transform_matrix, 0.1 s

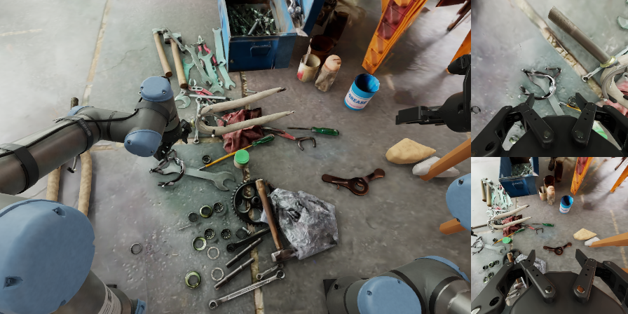R 370 -447 389, 48 0 -88, -1 -100 -1, 87. L 478 159 58, 0 0 -100, 76 -65 0, 88. Camera 12 -6 880, 47 -4 -88, -2 -100 4
right matrix: 0.880 -0.015 0.475 0.370 -0.020 -1.000 0.005 -0.447 0.475 -0.014 -0.880 0.389; gripper: 0.087
left matrix: 0.647 0.762 -0.003 0.478 0.762 -0.647 0.002 0.159 0.000 -0.004 -1.000 0.058; gripper: 0.088

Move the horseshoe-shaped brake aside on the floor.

left matrix: 0.665 0.747 -0.003 0.478 0.747 -0.665 0.003 0.159 0.000 -0.004 -1.000 0.053; gripper: 0.048
